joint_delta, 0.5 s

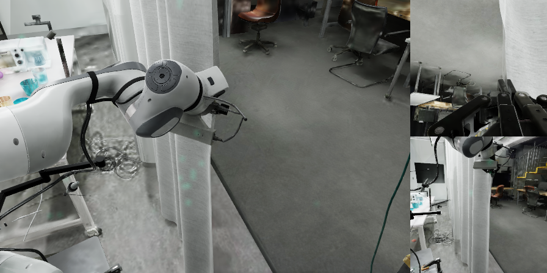R joints 43 -19 -34 -122 17 149 -36, 621 105 541, 62 40 -67, -53 85 1, 3. Camera 201 -496 1027, 42 66 -62, 84 -54 0

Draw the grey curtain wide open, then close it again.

R475432447465503481413497
